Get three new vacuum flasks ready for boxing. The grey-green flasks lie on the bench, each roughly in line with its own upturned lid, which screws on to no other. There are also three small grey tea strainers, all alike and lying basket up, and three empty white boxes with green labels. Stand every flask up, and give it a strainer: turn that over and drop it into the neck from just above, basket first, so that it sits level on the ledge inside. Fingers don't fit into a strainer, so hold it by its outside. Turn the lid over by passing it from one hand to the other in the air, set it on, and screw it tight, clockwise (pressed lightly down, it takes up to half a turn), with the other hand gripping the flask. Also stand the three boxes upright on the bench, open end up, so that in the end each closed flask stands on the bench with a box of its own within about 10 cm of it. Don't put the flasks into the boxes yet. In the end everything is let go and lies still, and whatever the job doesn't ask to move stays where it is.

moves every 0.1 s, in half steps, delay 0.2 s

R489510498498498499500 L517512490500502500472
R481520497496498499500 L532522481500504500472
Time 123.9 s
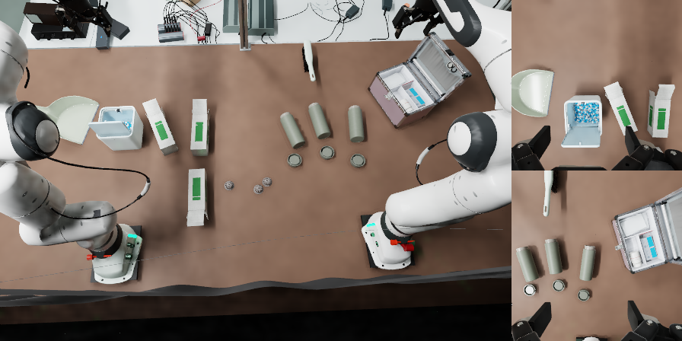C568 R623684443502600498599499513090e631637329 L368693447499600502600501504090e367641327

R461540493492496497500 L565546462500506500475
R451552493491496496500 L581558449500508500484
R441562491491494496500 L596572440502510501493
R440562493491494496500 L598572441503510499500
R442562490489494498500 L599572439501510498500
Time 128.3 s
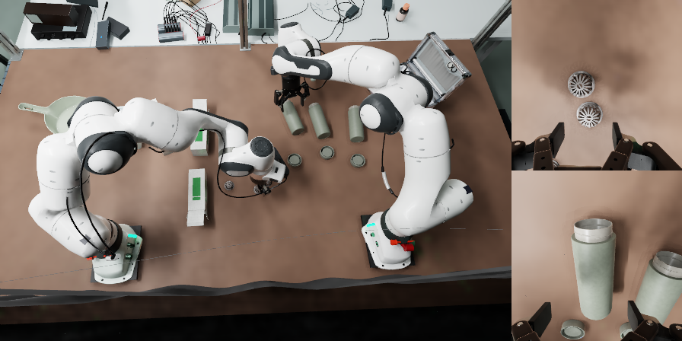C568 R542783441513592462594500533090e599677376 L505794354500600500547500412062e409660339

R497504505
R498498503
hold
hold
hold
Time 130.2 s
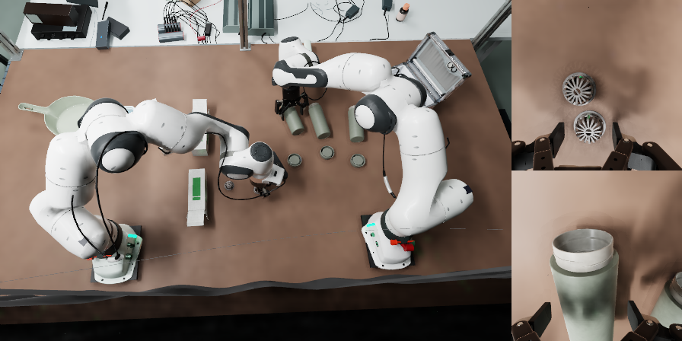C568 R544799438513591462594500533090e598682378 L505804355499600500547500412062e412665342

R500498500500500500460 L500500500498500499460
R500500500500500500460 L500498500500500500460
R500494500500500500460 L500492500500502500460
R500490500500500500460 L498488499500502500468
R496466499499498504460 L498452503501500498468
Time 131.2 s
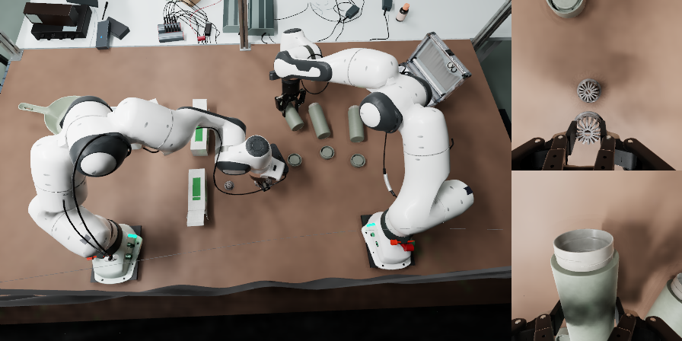C568 R538791439504591459587517546061e601679378 L506786359507599509543505410032e405655335

R443480512497454568490 L494412544536514476490
R447474510502454569490 L493412539536512476490
R458476512508456571490 L491416535533510479490
R463476511512460571490 L495418533532508481490
R472476510517464572490 L495420533530508484490
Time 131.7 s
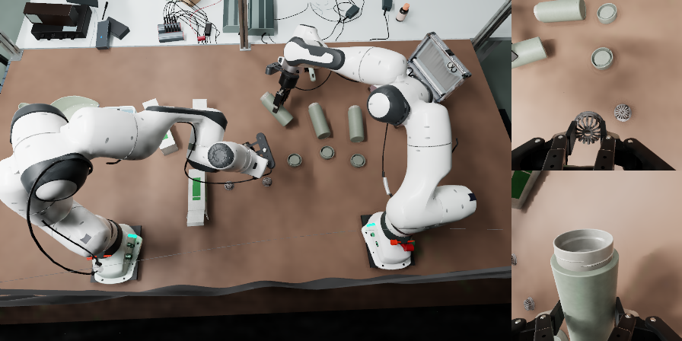C568 R524788442469581450532558575061e610688386 L505762370532587537534526410032e392642318

R478476507521464572490 L494420530527508485490
R486480507525468573490 L493424524525506485490
R488482507528472570490 L493426522523506487490
R496492507532478567490 L494428523522506489490
R498498506533480566490 L496428524522506489490
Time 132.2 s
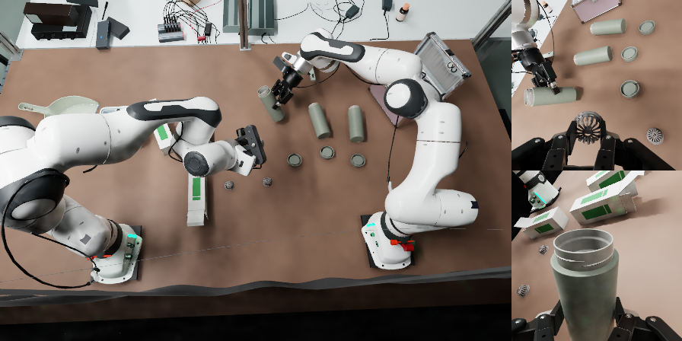C568 R518782444439560448468541585061e623694391 L504741377547570555533544416032e384638308

R499512504526488551490 L500450524518504491490
R499520504519492537490 L504472519512502493490
R495524504510498517490 L509494516
R496522502 L510504514
R498512503 L504508508
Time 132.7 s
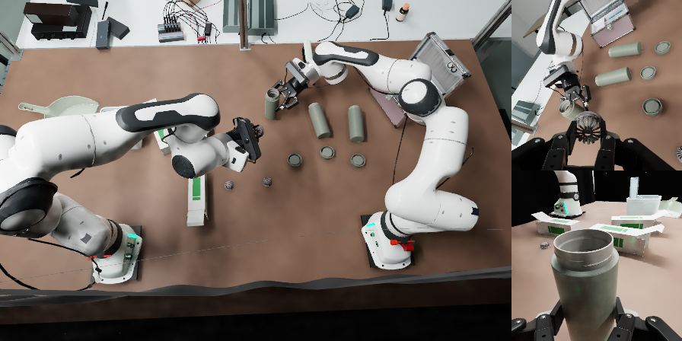C568 R518785445423540451446501584061e635703393 L504728383553557563533554423032e381637303

R501504503 L502502504
R499500504 L500496500
hold
hold
hold
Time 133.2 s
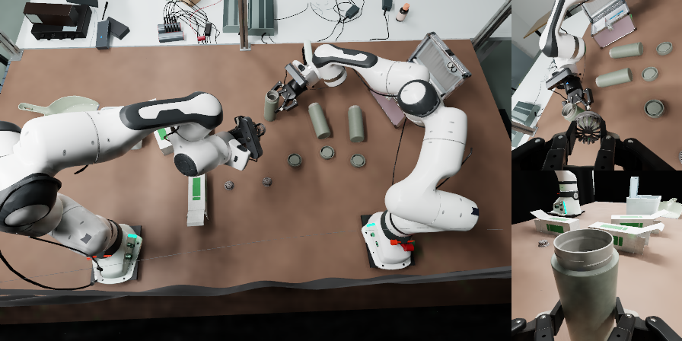C568 R518787445423540451446500584061e635705394 L505729384553557563533554423032e382637305

hold
hold
hold
R500500500500500500517
R500498500500500500517
R518492510500500500517
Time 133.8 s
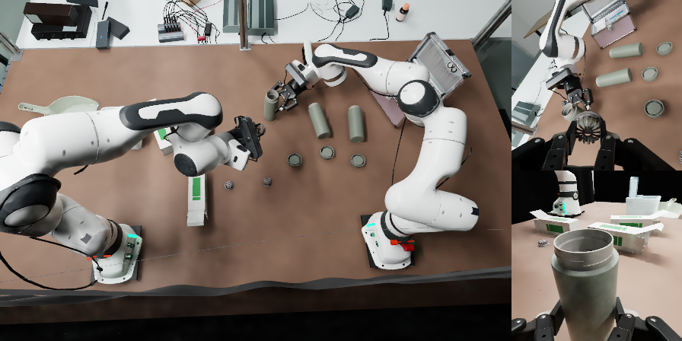C568 R518787445423540451446500584061e636705394 L505729384553557563533554423032e382637305

R533484520500500500510
R563462528494500501500 L503496499
R579444530490500500500 L504494501
R577414494474500506500 L516484498
R563396458459500511500 L524476500
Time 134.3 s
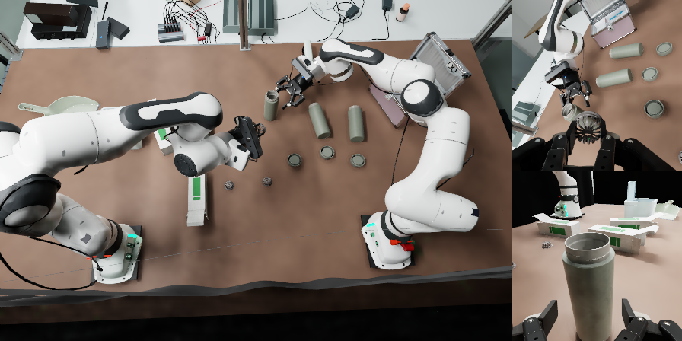C568 R526782450422539450447502585078e639703393 L505728384554557563533554423032e382637305

R549394432453498512500 L530470499
R546396432453498509500 L530472499
R542394427450494510500 L530472499
R537396424450494510500 L533472498
R526402416447490510500 L533474498
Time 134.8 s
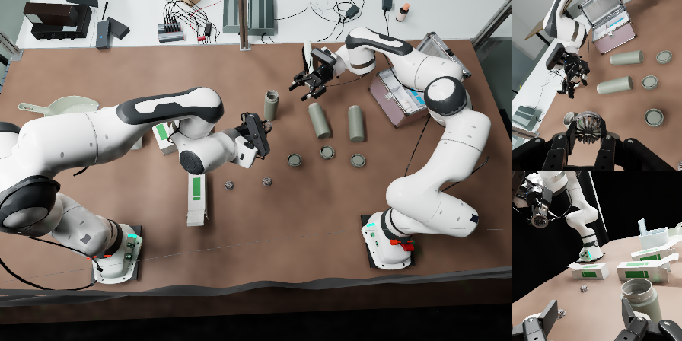C568 R541755438421510439444529577078e653697389 L511721383554556563534554423032e382637305

R515404406446488509500 L536476498
R493416396444482508500 L537478499499502502490
R479428392444480508500 L537480499
R460446388448478508500 L537484499
R449456390451478508500 L536486498
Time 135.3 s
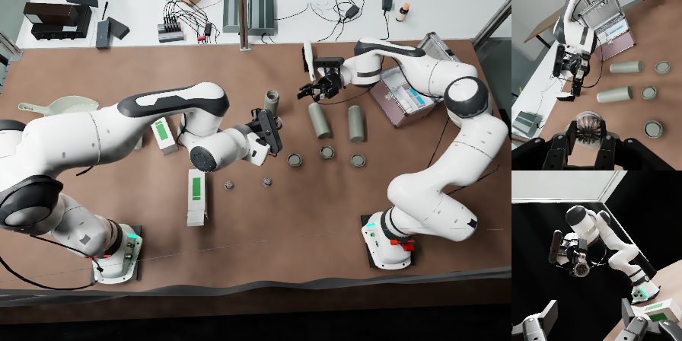C568 R545730414431471434432557546078e662692385 L520714382554557562533554422032e384638306

R453466410461480507500 L532492500
R458470426469484506500 L525498502
R475476459484492502500 L520506509
R482480473 L517512514
R491490492 L511510512
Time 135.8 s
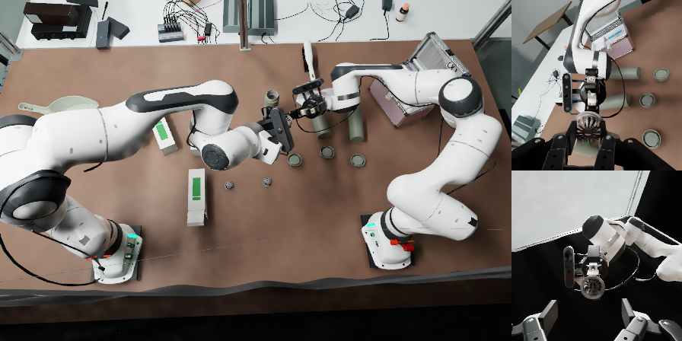C568 R534719390446443437422562511078e659694387 L527712382554557562533554422032e387639310

R498496496 L505504506
hold
hold
hold
hold
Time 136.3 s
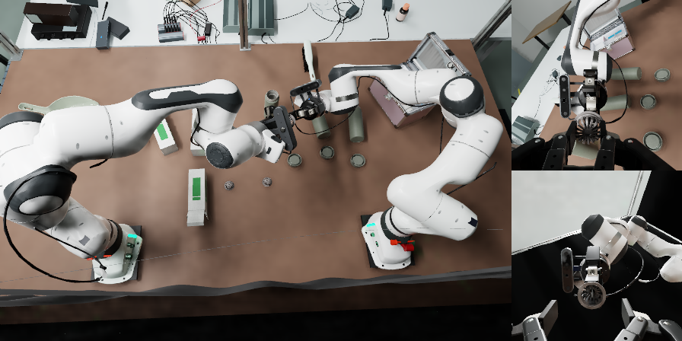C568 R533717388446443438422562510078e659693386 L529713383554557562532554422032e389640312

hold
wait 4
R489490488
R481482475
R475476469
R478478475
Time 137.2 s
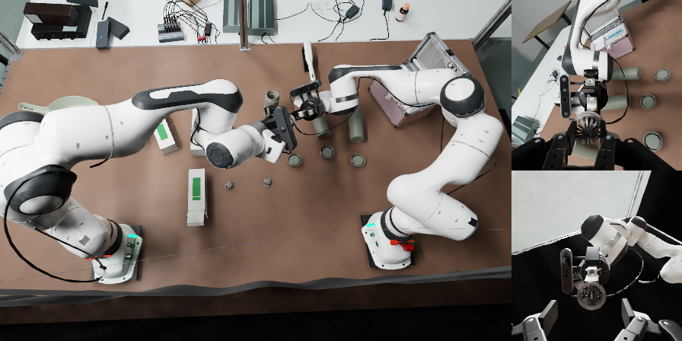C568 R532716387446443438423562510078e659692386 L529713383554557562532554422032e389640312

R490488490
R497496498
hold
hold
hold
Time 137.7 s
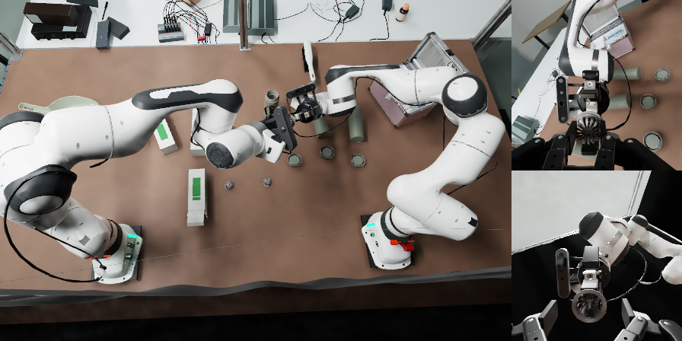C568 R528713383446443438423563510078e658689385 L529713383554557562532554422032e389640312

hold
R498500499500500500460
R498500499500500500460
R498500499500500500460
R500500500500500500460
R500500500500500500460
R500500500500500500460
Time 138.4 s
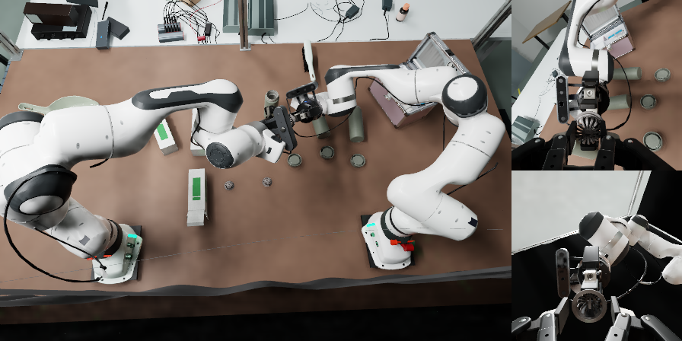C568 R528713383446443438423563510050e658689385 L529713383554557562532554422032e389640312

R500500500500500500460
R500500500500500500460
R500500500500500500460 L500500500498500499540
L500500500498500499540
R508508510 L489488488500500500540
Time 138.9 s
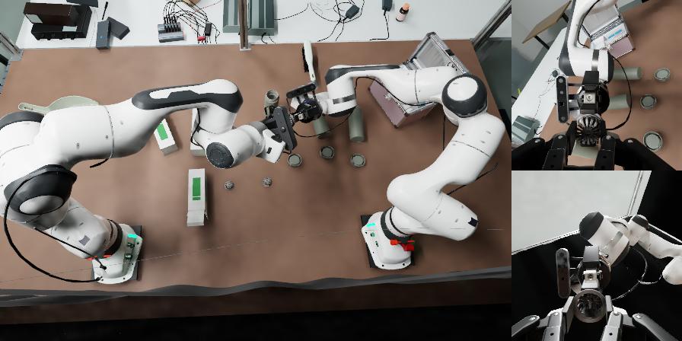C568 R528713383446443438423563510041e658689385 L529713383554557562533554422032e389640312

R518518520 L476476474500500500540
R525538548512498486490 L479500471485490497536
R524548567524496472490 L486534481470482494527
R516544579537496460490 L512580501460474495518
R508540571542494456490 L524588511457470492510
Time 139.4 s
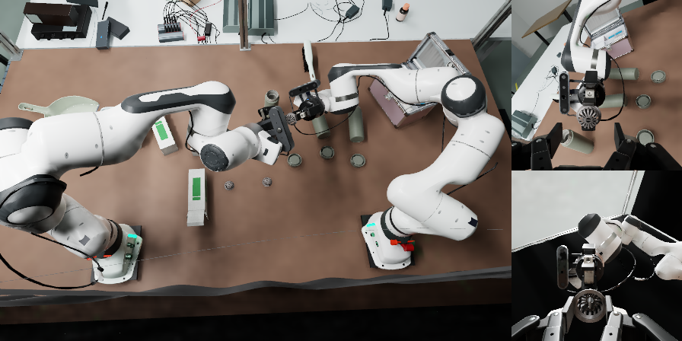C568 R531719390442450436427567514041e657689385 L526712379552560560538547420071e387639309

R499544565541496453490 L531592514458468494500
R500544570539498454490 L530588513460468495500
R502544564539500454490 L526584515462464496500
R500540560540498455490 L527582511462464499500
R492536555540500455490 L527580511464462500500
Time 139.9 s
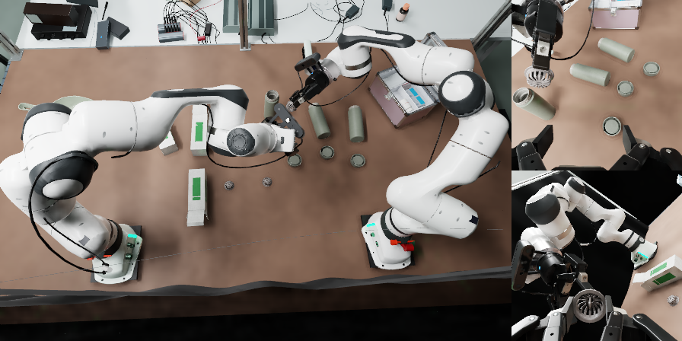C568 R533730409433503425458581540041e649675381 L531736382541578547563513423085e398646322

R490536554539502454490 L525578510464462500500
R490536551539504454490 L524574511467462502500
R491534549540502455490 L521574512469460503500
R487532547541504453490 L522572510471458507500
R489532545541506453490 L523572509471460507500
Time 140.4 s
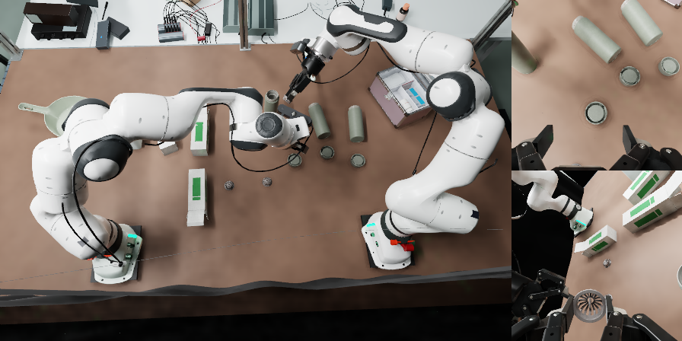C568 R531740424445555437492571570041e635665375 L536757384527591530586491450085e410658335

R489530545542506456490 L522568510473460508500
R489530545542506456490 L521570512474458509500
R487530547544508457490 L520570509477456513500
R486530546544508457490 L524570507478458514500
R490528544541508460490 L522566510481462514500
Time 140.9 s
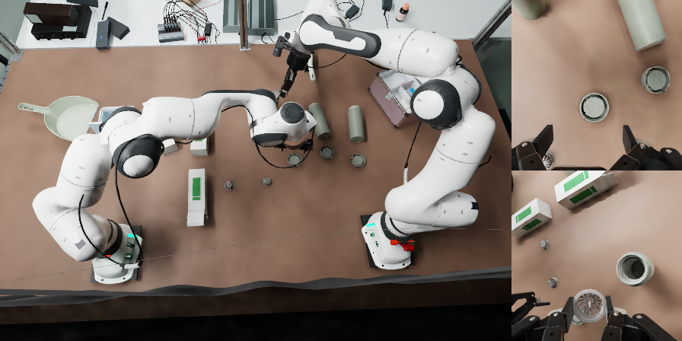C568 R527748436473591469519537591041e621658368 L541777386512598512599489490085e423677342

R492526543539508464490 L519562511484464513500
R497524529525504478490 L514550507492476509500
R500524514511502491490 L511538502497490505500
R508512510 L504516501
R507502507
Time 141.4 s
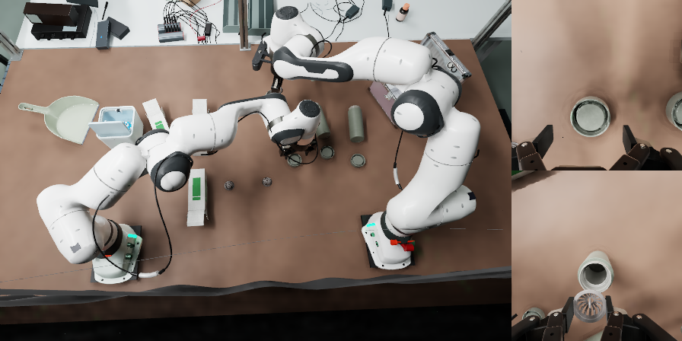C568 R523755444499600499529501596041e609659365 L545794388500600500598500520085e435701342

R501496498 L500496500
R503496499
R504496501
R504496501
R504496501
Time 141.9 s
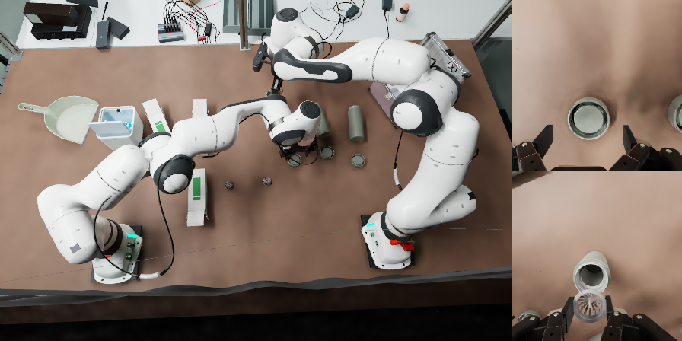C568 R524756445499600500530500596041e608659365 L545795388500600499598500521085e436704342

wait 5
R489506502 L499506502
R477512506 L499512502
R467526509 L499532502
R470536511 L499546502
R484532509 L501544503
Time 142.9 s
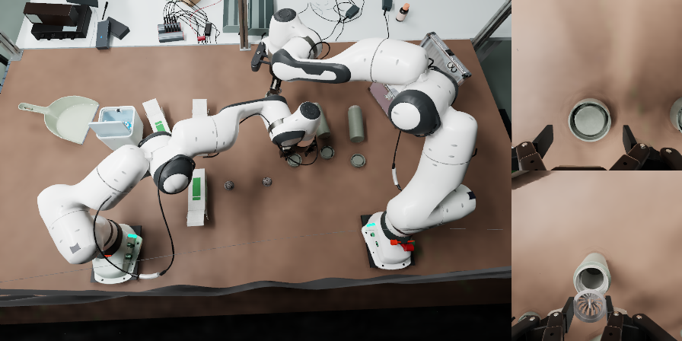C568 R522757445500600500530500596041e607660366 L544797388500600500598500521085e436704341

R494522505 L502530501
R499508502 L502508501
hold
hold
hold
